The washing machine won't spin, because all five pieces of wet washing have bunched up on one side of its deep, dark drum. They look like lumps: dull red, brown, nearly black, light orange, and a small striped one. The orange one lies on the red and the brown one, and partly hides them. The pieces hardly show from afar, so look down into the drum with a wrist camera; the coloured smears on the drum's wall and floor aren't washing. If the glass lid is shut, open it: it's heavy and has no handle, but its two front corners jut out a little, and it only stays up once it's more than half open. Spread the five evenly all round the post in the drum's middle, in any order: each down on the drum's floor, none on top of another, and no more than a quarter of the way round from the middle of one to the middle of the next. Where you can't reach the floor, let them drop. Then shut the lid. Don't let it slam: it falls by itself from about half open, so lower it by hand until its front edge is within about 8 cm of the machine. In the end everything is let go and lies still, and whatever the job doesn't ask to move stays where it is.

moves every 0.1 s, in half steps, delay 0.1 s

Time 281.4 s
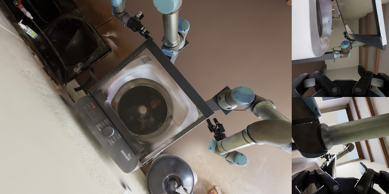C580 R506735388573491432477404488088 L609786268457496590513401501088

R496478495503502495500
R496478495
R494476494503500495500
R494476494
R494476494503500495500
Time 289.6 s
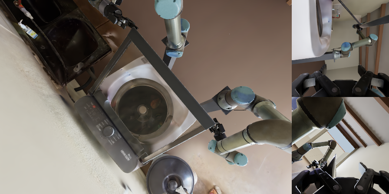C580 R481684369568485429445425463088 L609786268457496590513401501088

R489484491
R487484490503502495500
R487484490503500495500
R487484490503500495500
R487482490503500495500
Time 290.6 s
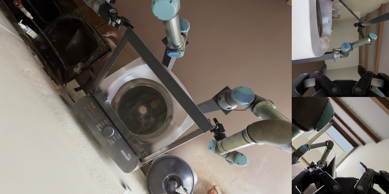C580 R475677364567484428441430460088 L609786268457496590513401501088

R483480485503502495500
R483480485505502496500
R481480484506500494500
R481480484504500493500
R480480483504500493500
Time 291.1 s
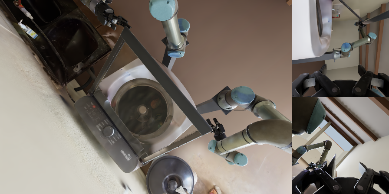C580 R471673361567484427438433458088 L609786268457496590513401501088

R480480483504500493500
R478478482504500493500
R478480482504500493500
R478480482504502493500
R485486489
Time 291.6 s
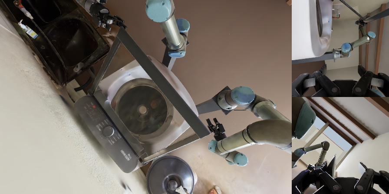C580 R467669358566483427435437456088 L609786268457496590513401501088

R484486488502502497500
R483484485505500496500
R485486486
R483486485503500495500
R482484487503500495500
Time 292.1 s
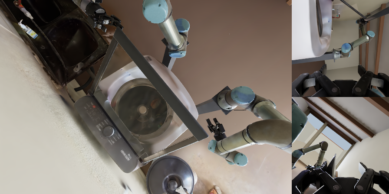C580 R463665355565483426434441455088 L609786268457496590513401501088

R482486487503500495500
R482486487503500495500
R481486484503502495500
R481486484503502495500
R487492490
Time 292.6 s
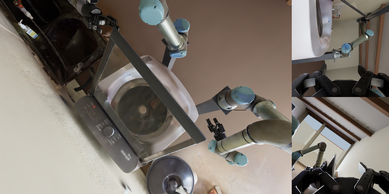C580 R459662352565483426432444453088 L609786268457496590513401501088

R494496494
R496498495
hold
hold
hold
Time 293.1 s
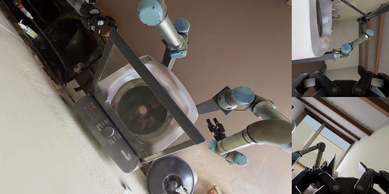C580 R458661351565482426431445453088 L609786268457496590513401501088

hold
R505504503
R511510509499500502500
R511508509505512508500
R508502507511522513500
R502498504514532515500
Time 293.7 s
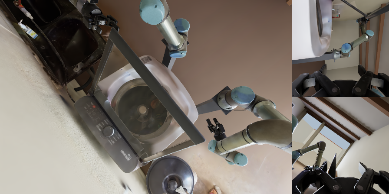C580 R459663352560487421430443456088 L609786268457496590513401501088

R501500503514530515500
R501500503513530513500
R501500503515530514500
R502500504515530514500
R502500504514530515500
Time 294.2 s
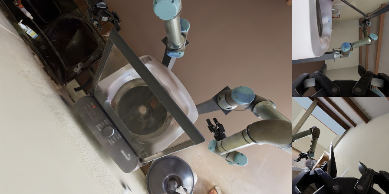C580 R459663353542501409428440466088 L609786268457496590513401501088

R502500504512530514500
R501500503514532515500
R501500503515532514500
R501500503515530514500
R497498501509518508500
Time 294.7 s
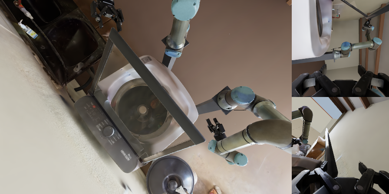C580 R459663353517515403428435477088 L609786268457496590513401501088

R496494495505508503500
R492494493
R492494493502500497500
R493494496
R494496494
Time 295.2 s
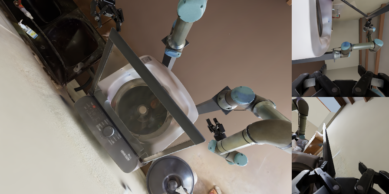C580 R457662352511519403427435479088 L609786268457496590513401501088

R494496494501500498500
R492494493
R488492493502500497500
R487490490
R484488488504502498500
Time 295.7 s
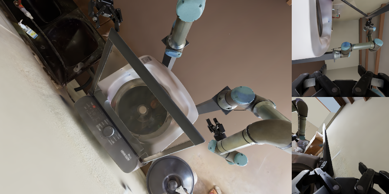C580 R456661351513520403426436477088 L609786268457496590513401501088

R480488486504502498500
R477486484505500496500
R475484483503500495500
R480488486
R480488486502502497500
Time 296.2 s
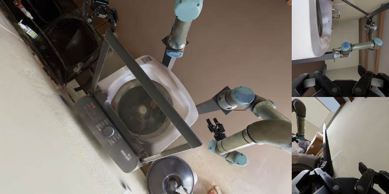C580 R451658347513523403424439476088 L609786268457496590513401501088

R479488485503502495500
R473486482504500493500
R473486482503500495500
R474486480505500496500
R482490487
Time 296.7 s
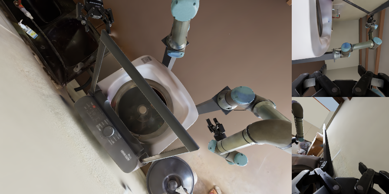C580 R447655344514525404422443474088 L609786268457496590513401501088

R480490486502502497500
R479490485502502497500
R472486481503502495500
R474488480505500496500
R474488480503500495500
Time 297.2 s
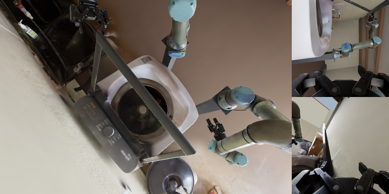C580 R443653341514527405420447473088 L609786268457496590513401501088

R482492487
R480492486502500497500
R479492485503500495500
R473490479505500496500
R473490482503500495500
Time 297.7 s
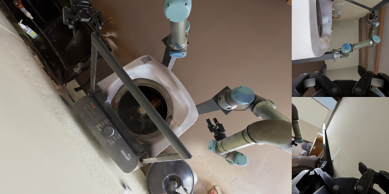C580 R438651337516529406418450471088 L609786268457496590513401501088

R472490481505500496500
R482494487
R482494487502502497500
R479494485502500497500
R472490481503500495500
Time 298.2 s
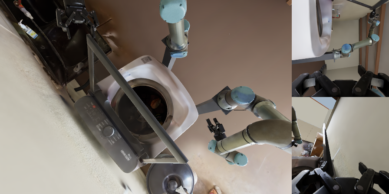C580 R433649333517531406416454470088 L609786268457496590513401501088

R473492479506500494500
R473494482504502493500
R480496486
R480496486502500497500
R479496485504500498500
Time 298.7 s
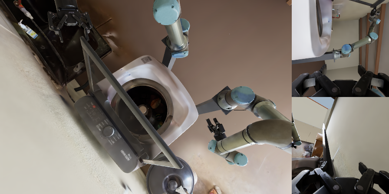C580 R428647329518533407415458469088 L609786268457496590513401501088

R474494480505500496500
R477496484503500495500
R477496484503500495500
R480496486
R487498490
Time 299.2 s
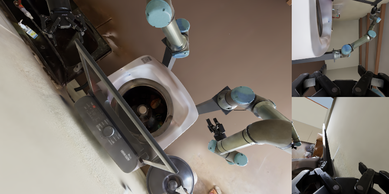C580 R423646325519535408413462468088 L609786268457496590513401501088

R492502502
R494506510
R494508518
R495508516
R498506515
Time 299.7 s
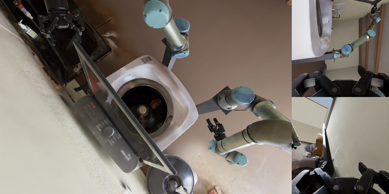C580 R422646327519535408413462468088 L609786268457496590513401501088

R497506512
R496506514
R497506512
R498506511
R499506509
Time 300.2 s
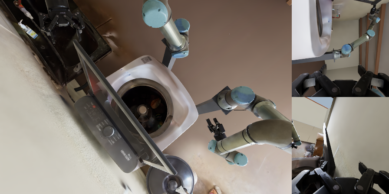C580 R421647329519535408413462468088 L609786268457496590513401501088

R499504509
R499502509
R500502507
R499504506
R498504508
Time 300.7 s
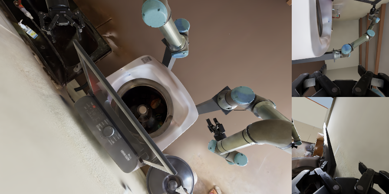C580 R421648330519535408413462468088 L609786268457496590513401501088

R499502509
R499504509
R500504507
R500504507
R500502507
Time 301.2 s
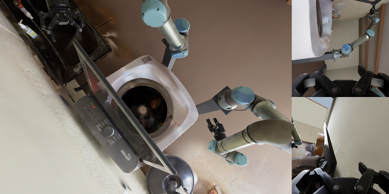C580 R421649332519535408413462468088 L609786268457496590513401501088

R500502507
R500502507
R500502504
hold
hold
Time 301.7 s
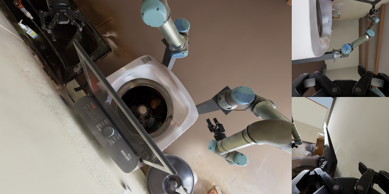C580 R421649333519535408413462468088 L609786268457496590513401501088

hold
R498506503
R493518508501496505500
R487540513504492514500
R484562519502486524500
R481586524503482530500
R485600530502478536500
R486620536503476541500
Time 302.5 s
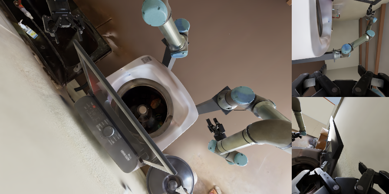C580 R417662336522540411424450459088 L609786268457496590513401501088

R491634539503472546500
R499648541502468548500
R510658543502466548500
R522666545501464549500
R532666544501462549500
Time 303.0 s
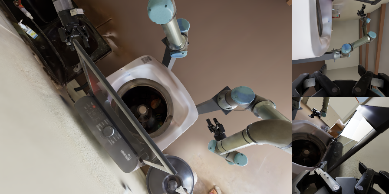C580 R416696346526550418458429444088 L609786268457496590513401501088

R541668545500460547500
R551664544501462542500
R557654541502464540500
R562640536501464538500
R562624532500466532500
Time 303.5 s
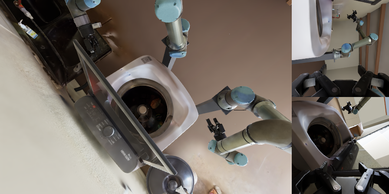C580 R428737356530562427507423437088 L609786268457496590513401501088

R559608526498470527500
R551586520498478522500
R540564514500482516500
R526538511501490510500
R511516504500494504500
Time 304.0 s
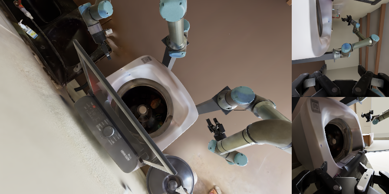C580 R438755360532566432530425441088 L609786268457496590513401501088

R503502502
hold
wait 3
R504504493501496503500
R513516478503486506500
R530534453504468514500
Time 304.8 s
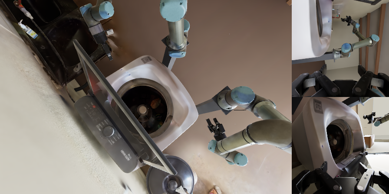C580 R440756360533567433533426442088 L609786268457496590513401501088

R548554431505452519500
R566570411505434526500
R579582398506422529500
R594590388504408533500
R605596385503400534500
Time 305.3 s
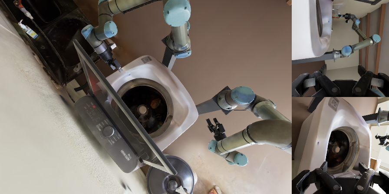C580 R452770342546577455569438463088 L609786268457496590513401501088

R617600383501392538500
R624602383499386537500
R631600387499382534500
R637596393498380531500
R639590401496382530500
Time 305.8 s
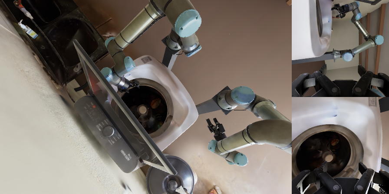C580 R480792315542591497584462538088 L609786268457496590513401501088

R642582409497386528500
R638572419499392525500
R632564429500400523500
R622554442501410519500
R609544453500422516500
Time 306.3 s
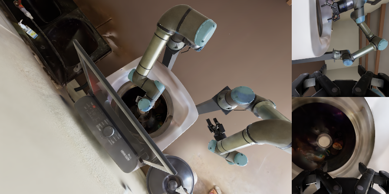C580 R511809296513597521531476592088 L609786268457496590513401501088

R593534464501436514500
R568526475501452510500
R543516486500470507500
R519508495501488503500
R505502499
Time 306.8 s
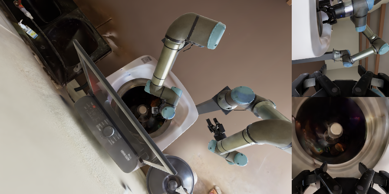C580 R528816289495597522492477597088 L609786268457496590513401501088

hold
hold
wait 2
R498510499501498498500
R491536495505490496500
R484574488507480492500
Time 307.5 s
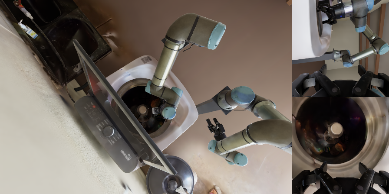C580 R527817289495597523492477597088 L609786268457496590513401501088

R474616485512472488500
R469654489515464483500
R467688497518458478500
R472714512517452475500
R479732527516452472500
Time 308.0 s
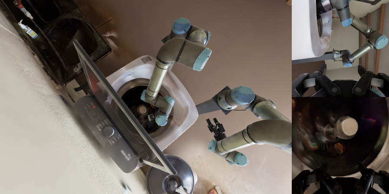C580 R522849287500595532464470588088 L609786268457496590513401501088

R489744547517450468500
R498746566515452467500
R510738582513452466500
R520718593512458468500
R524694593511462469500
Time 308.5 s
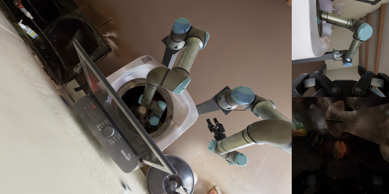C580 R521904300508589545427475563088 L609786268457496590513401501088

R527660588508470475500
R523620571505476480500
R517572547503486488500
R507532520501494494500
R501506505
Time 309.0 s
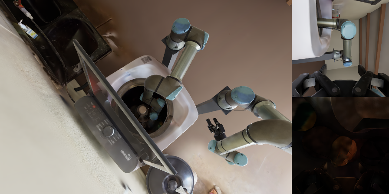C580 R526933316513585552412486546088 L609786268457496590513401501088

hold
hold
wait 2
R500512500
R500524500
R499534502
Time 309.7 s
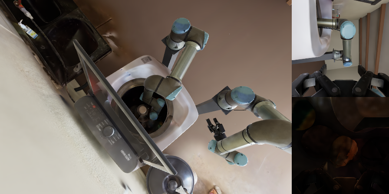C580 R526935316513585552412486546088 L609786268457496590513401501088

R501534503
R500534504502500501500
R501534503
R500524504
R501516503
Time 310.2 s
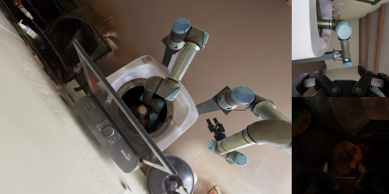C580 R525942317513584552412485546088 L609786268457496590513401501088

R501512503
R501512503
R501512503
R501508503
R499508502
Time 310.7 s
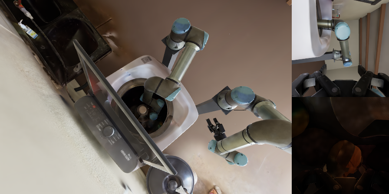C580 R526945317513584552412485546088 L609786268457496590513401501088

R501504503502500501460
R501504503502500501460
R501502503502500501460
R501502503500500500460
R500502500500500500460
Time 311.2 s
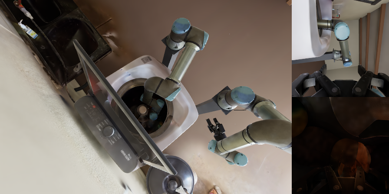C580 R526945317513584553412485546046 L609786268457496590513401501088

R500500500500500500460
R500500500500500500466
R500500500500500500466
R500500500500500500466
hold
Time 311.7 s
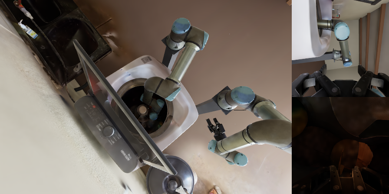C580 R526945317513584552412485546035 L609786268457496590513401501088

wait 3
R500488500
R500476500
R500466500
R498464496500500500470
R498464496500500500473
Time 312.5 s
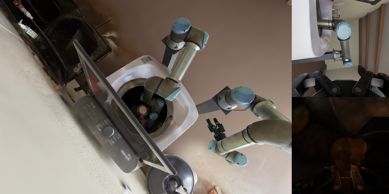C580 R526941318513584553412485546028 L609786268457496590513401501088

R498464496500500500473
R498464496500500500473
R499466495
R499478495
R498490496
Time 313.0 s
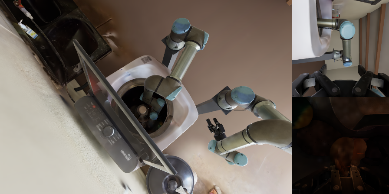C580 R526934318513584553412485545028 L609786268457496590513401501088

R499498497
hold
R498498496
R498498496
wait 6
R502490473491500499490
R505464405470498496490
R512424326442494492490
